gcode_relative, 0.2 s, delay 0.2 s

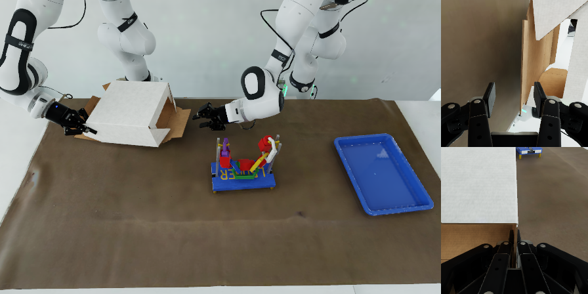R 393 -507 73, 20 82 -53, 98 -22 3, 4. L 349 -102 79, -17 -85 -50, -9 -49 87, 50. Camera 1041 -46 876, -58 3 -82, 2 100 2

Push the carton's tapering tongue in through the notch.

T1 G91 G1 X0.0 Y0.0 Z0.0 A0.0 B0.0 C0.0 S0.0
T2 G91 G1 X-3.6 Y-16.2 Z-8.8 A0.0 B0.0 C0.0 S50.0
